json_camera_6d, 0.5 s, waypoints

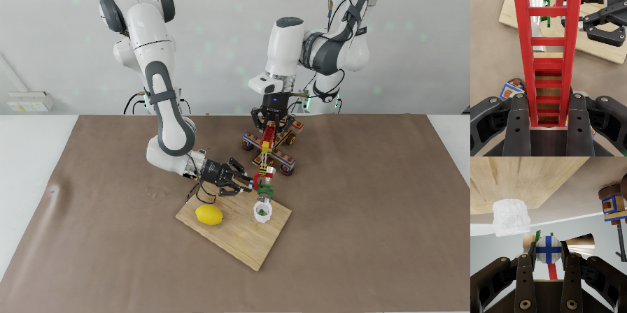R 47 95 916, 93 34 16, 25 -86 44, 36. L 111 -63 885, -7 81 58, -97 -19 15, 32. Camera 897, 1 -59 -81
{"right": {"position": [0.047, 0.095, 0.916], "rotation": [-0.285, 0.366, 0.886, 0.248, -0.865, 0.437], "gripper": 0.036}, "left": {"position": [0.111, -0.063, 0.885], "rotation": [-0.233, 0.547, -0.804, -0.970, -0.194, 0.149], "gripper": 0.032}}

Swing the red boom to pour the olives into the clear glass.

{"right": {"position": [0.044, 0.091, 0.918], "rotation": [-0.362, 0.612, 0.703, 0.247, -0.665, 0.705], "gripper": 0.000}, "left": {"position": [0.111, -0.063, 0.885], "rotation": [-0.231, 0.548, -0.804, -0.970, -0.193, 0.147], "gripper": 0.000}}
